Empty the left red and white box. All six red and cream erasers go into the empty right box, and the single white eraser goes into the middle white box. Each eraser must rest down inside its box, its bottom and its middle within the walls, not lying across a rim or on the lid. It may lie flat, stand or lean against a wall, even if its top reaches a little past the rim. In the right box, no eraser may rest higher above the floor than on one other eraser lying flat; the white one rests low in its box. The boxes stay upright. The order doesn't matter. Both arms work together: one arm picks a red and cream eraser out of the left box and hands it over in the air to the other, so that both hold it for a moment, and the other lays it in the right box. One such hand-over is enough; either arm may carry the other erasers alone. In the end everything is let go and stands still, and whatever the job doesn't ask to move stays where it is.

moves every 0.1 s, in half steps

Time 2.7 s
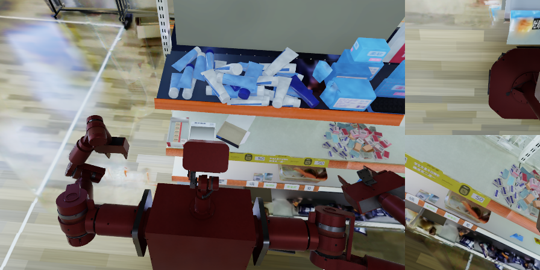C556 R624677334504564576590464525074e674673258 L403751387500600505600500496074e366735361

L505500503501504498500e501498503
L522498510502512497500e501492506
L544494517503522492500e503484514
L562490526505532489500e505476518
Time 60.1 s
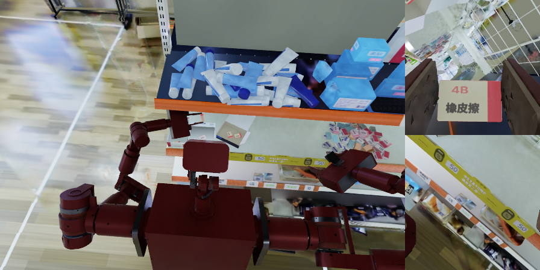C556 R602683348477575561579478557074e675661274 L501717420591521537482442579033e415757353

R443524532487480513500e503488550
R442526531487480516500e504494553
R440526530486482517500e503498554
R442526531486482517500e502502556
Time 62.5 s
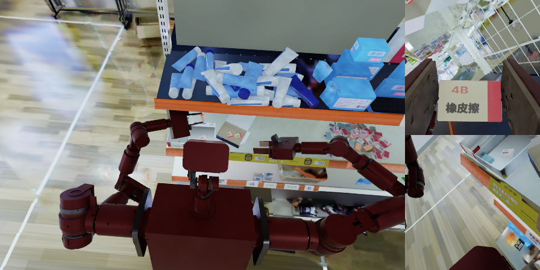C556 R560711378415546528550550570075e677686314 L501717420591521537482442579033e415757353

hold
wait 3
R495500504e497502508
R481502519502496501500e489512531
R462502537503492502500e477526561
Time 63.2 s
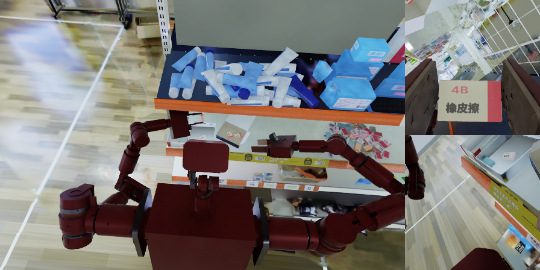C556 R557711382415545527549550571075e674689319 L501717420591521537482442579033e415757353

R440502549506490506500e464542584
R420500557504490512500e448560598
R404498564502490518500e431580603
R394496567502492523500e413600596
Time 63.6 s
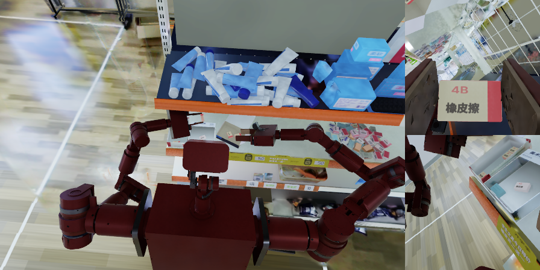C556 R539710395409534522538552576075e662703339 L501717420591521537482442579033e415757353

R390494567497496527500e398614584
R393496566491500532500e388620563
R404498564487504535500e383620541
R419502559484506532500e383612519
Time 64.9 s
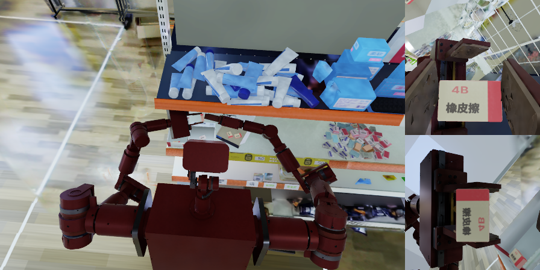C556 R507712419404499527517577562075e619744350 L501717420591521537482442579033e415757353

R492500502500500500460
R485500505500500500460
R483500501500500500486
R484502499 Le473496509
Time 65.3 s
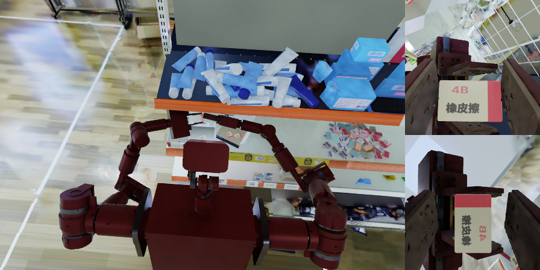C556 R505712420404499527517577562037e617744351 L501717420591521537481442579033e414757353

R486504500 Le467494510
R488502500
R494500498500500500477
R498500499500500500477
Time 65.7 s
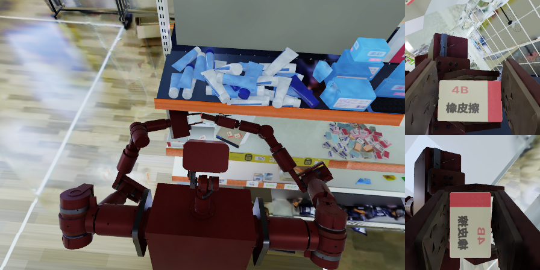C556 R503713420404499528517577562021e616744351 L501717420591521537481442579033e412757354

R500502500500500500492
R500500500500500500492
R500500500500500500492
hold
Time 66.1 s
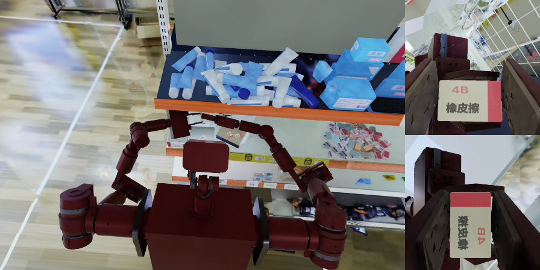C556 R503713421404499528517577562021e616744351 L501717420591521537481442579033e411757354

hold
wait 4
L500500500500500500515
L500500500500500500515
hold
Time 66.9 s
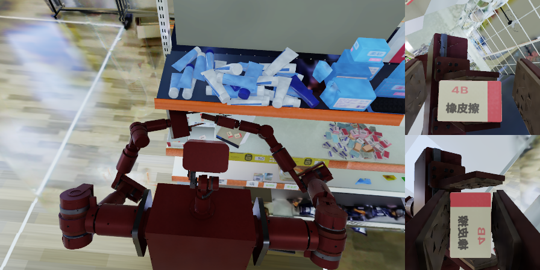C556 R503713421404499528517577562021e616744351 L501717420591521537481442579047e411756354

hold
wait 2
R507490500501500498490 L495490497
R513478499501500496490 L489480495
R514476500 L488478497e479486517
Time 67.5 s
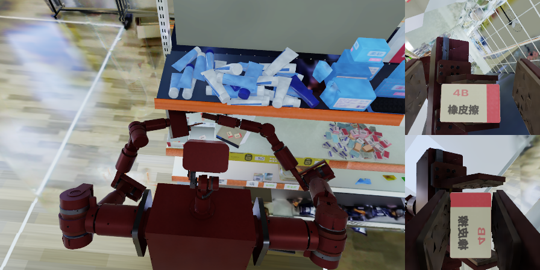C556 R504710420404500527518577562021e617741353 L500714419591521537481442579047e410755355

R514478500501500496490 L488478497e477486516
R512482500 L489482498
R506492502 L497492498
hold
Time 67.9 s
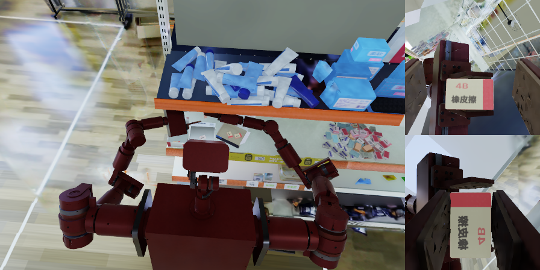C556 R506707420404502527519576562021e620738354 L498711419590521537481442579047e407754357

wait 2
R498514492506498487490e508488505
R505552474526490457490e528458519
R533598471546482422490e549424527
R582624491551482400490e559400527
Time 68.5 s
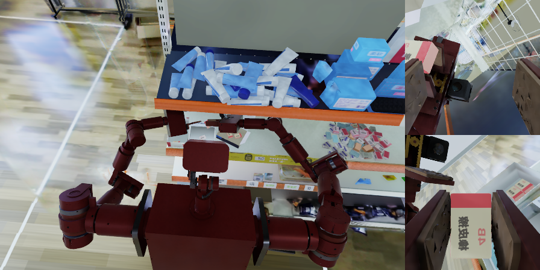C556 R511723415410536523539547580021e627728358 L498711419590521537481442579047e407754357

R629616517548488397490e559396519
R646584533538496412490e552410508
R607542529522500445490e532442502
R543510514509500479490e513478499
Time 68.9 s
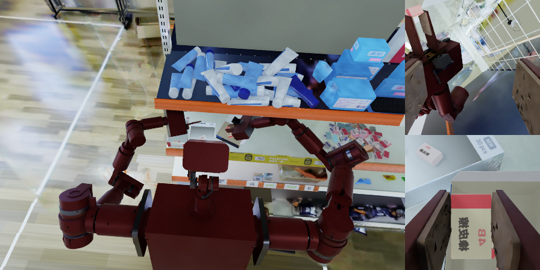C556 R535738420439572533549502587020e636711360 L498711419590521537481442579047e407754357

R508502503
hold
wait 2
L503504495506502506500e498494506
L513514480520508525500e495482518
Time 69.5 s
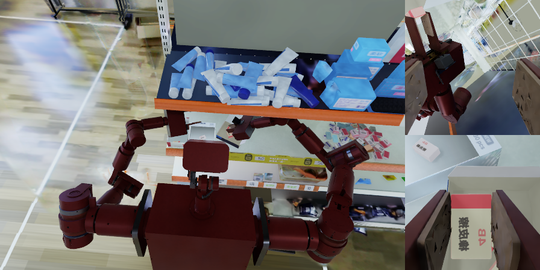C556 R536738420439572533549501587020e636711360 L499712418590524536486438577047e407752359

L521528464535518545500e489464536
L518544457549526560500e484448547
L504562457558532576500e481436552
L479574467563536586500e478424555
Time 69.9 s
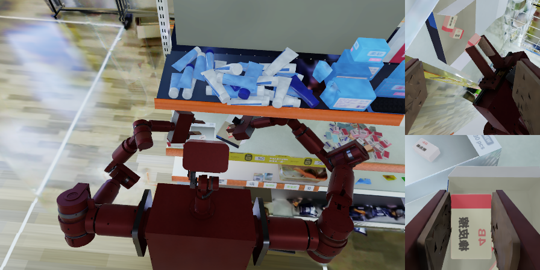C556 R536738420439572533549501587020e636711360 L501724409577554533538419545047e404741368

L450576484563536591500e476416551
L425572501558534595500e477414547
L404558516553532594500e481416540
L395538525544528586500e480424530
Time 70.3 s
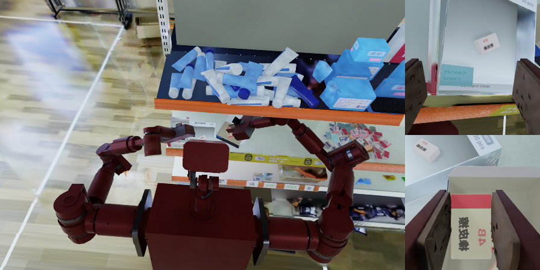C556 R536738420439572533549501587020e636711360 L484738409538580547591458498047e399723378

L403520528534522572500e483434522
L423508524523514556500e487450516
L452502514513506532500e495470508
L482498505504502512500e496490502
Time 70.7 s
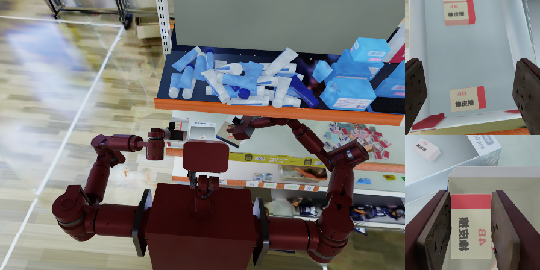C556 R536738420439572533549501587020e636711360 L470740413514581556599493485047e397714381

L496500502
hold
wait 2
R493508503498500496490 L503510499497498501500
R487518506494500491490 L503522499493496503500
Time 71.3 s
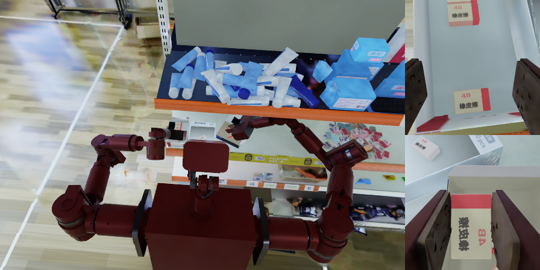C556 R535740421441574532549502587020e635711361 L470741413512582556599495486047e398714381

R486522507492502490490 L502524501492494505500
R490514505496500495490 L502514501493496503500
R491514503497500493490 L503516499493496503500
R488520507495502490490 L502522501491494506500
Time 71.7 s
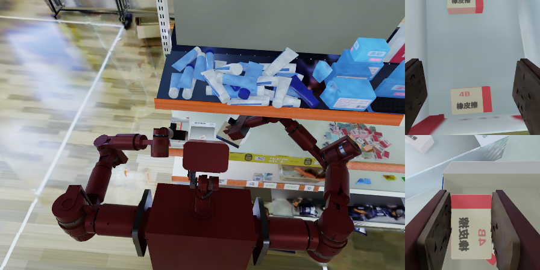C556 R533744422446579529549502587020e629710364 L470746414508585551599497490047e400714381

R486520507493500488490 L502522501490494505500
R487520506493500488490 L503522499488494504500e518510498
R487522506495500490490 L503524499486496503500e518510498
R490520505495500492490 L503520499489496502500
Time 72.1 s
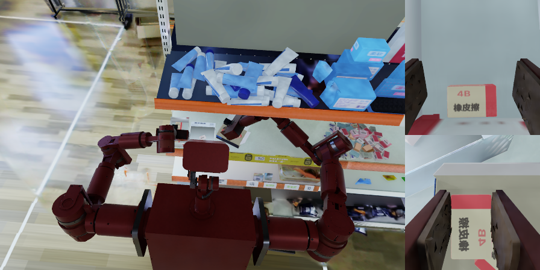C556 R530749423453584525550502587020e621708367 L470751414502590544600500494047e404715381

R491520503495500492490 L503518499483496504500
R491524503495502490490 L503520499477496502500
R493514503497500493490 L500512500484498502500
R496514502497500493490 L501514496484500502500
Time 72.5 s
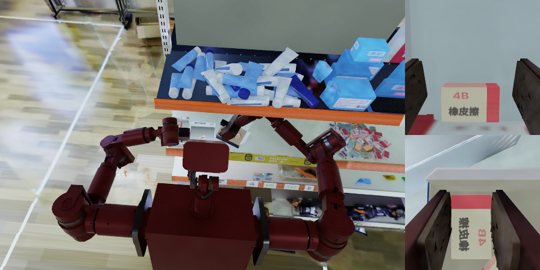C556 R528753424458588523550501586020e616707368 L470755413500595531600502496047e406715381

R499520504497500491490 L502520494478500500500
R499512502499500494514 L499512497487500498478
R500502500498500499510 L500502500497500498478
L500500500500500500492
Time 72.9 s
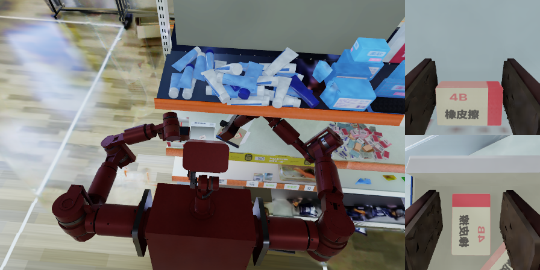C556 R529755425461590522550501586031e614707369 L471757413500597523600501496034e407715381

L500500500500500500492
L500500500500500500492
hold
R500488500504500505500 L499492502512500500490
R502478501505502510500 L498484506523498501490
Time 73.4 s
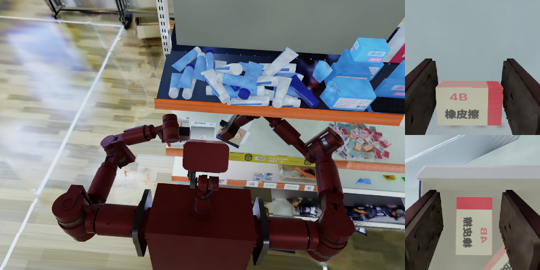C556 R528753424459588523550500587031e616707369 L471755413501596529600500496033e406715381

R505474503506502513500 L497478508527502499490
R506474502507500512500 L497474505527504496490
R507476500507500512500 L497474505521504497490
R507478500507500512500 L498474503517506496490
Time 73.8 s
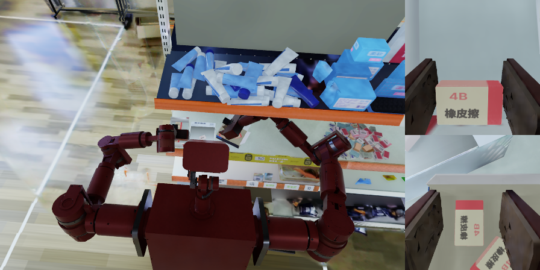C556 R529748425451583528550501587031e622708367 L471750414504589545600499493033e403715381

R504484501505500508500 L498478503512504496490
R504484501505500508500 L497478505509506497490
R504480501505500510500 L498474503509508497490
R506482499505500510500 L496474502509506497490
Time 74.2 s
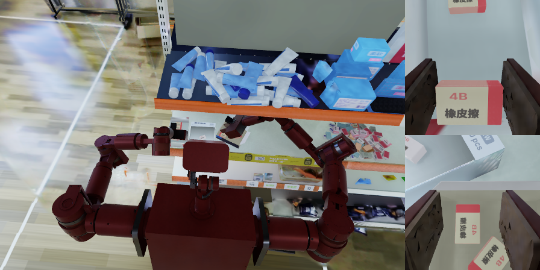C556 R530744425445578531550501587031e626710365 L470745414508585552599497489033e400715381

R506482499505498510500 L496474502509506494490
R504480501505498510500 L498474503509506494490
R504482501505500510500 L498476503508506495490
R503490499504500505500 L499486502
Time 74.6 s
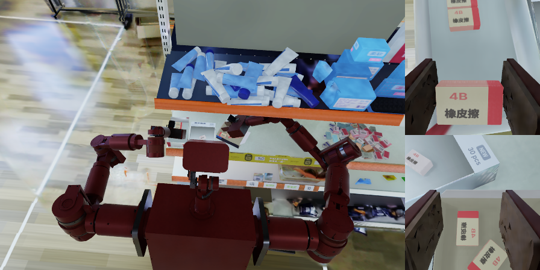C556 R531740424440572533549501587031e631711363 L469740415514582556599494484033e397714381

hold
Le502510497
Le502510497
hold
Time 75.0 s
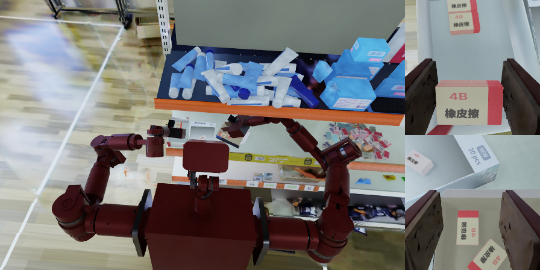C556 R531740424439572533549501587031e631712362 L469739415514581556598494484033e397715381

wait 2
L507502497497498493490e499508497
L527502489490496479490e503522495
L552500479479492463490e509538489
L573496471468486446490e514554483
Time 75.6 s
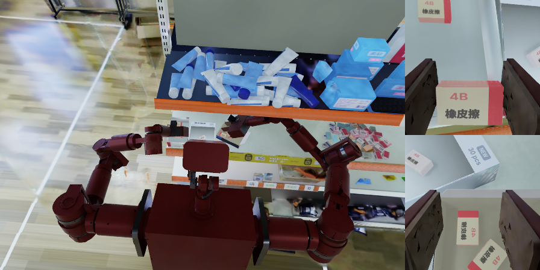C556 R531740424439572533549501587031e631712362 L477739412529582549595471491033e398721378

L584486466458482432490e516568475
L585472469448476423490e517578466
L576458478439472417490e520582458
L561446490433470416490e523586450
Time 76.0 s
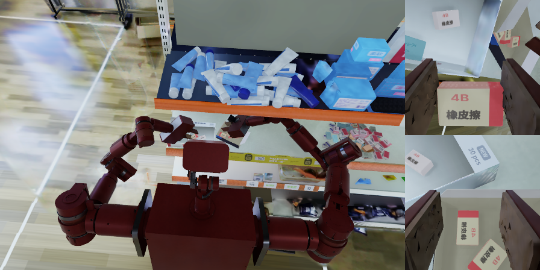C556 R531740424439572533549501587031e631712362 L495731407569567526560426531032e402737371

L541440507429468415490e524584444
L515442524428468420490e523580439
L492452538431470426490e524570437
L476464544437472435504e522560440
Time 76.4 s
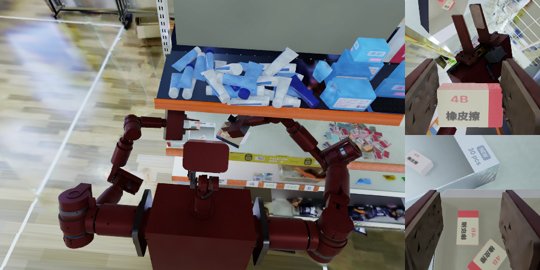C556 R531740424439572533549501587031e631712362 L497719413594529520503437578032e407752359

L466478545447478446500e518548447
L469490537461484460490e515534459
L480498523476490478490e509520475
L493502507491496492504e503508488
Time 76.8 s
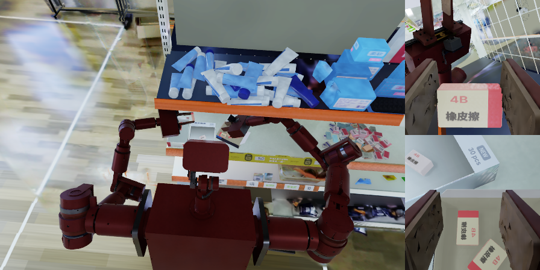C556 R531740424439572533549501587031e631712362 L492716420596511526480460590032e409759352

hold
L500502500500500500490
hold
L499502502500500500504
